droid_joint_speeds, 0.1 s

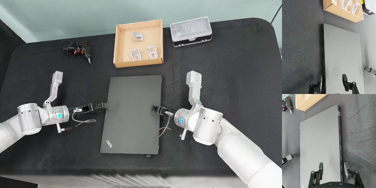R joints 33 48 -56 -94 115 24 -22, 473 -99 50, 48 59 -65, -4 -73 -68, 48. L joints -59 52 86 -84 -123 25 6, 492 128 51, 40 -62 -67, -2 -74 67, 48. Camera 136 -222 873, 43 21 -88, 4 -98 -21

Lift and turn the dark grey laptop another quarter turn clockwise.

[0.43, -0.22, -0.09, 0.60, 0.29, 0.90, -0.05, 0.51, 0.35, 0.10, -0.01, -0.43, 0.24, -1.06, 0.07, 0.10]
